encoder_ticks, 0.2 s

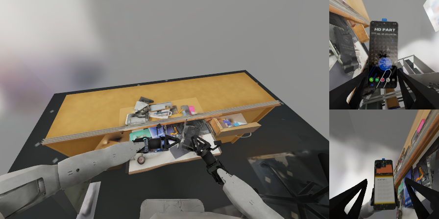R joints 20 -35 25 110 -100 5 30, 438 -104 141, 80 53 28, 35 -3 -94, 89. L joints 36 52 -79 -101 108 15 37, 421 -8 136, 10 -99 6, -34 2 94, 71. Torso joints -343. Base. Camera 160 59 727, 63 0 -77, 0 -100 0
2270,1650,2336,3298,916,2110,2387,89,2453,2639,1148,896,3279,2224,2474,71,-343,0,0,2048

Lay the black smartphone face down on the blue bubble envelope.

2269,1660,2336,3298,920,2113,2378,90,2453,2639,1148,896,3279,2224,2475,30,-343,0,0,2048
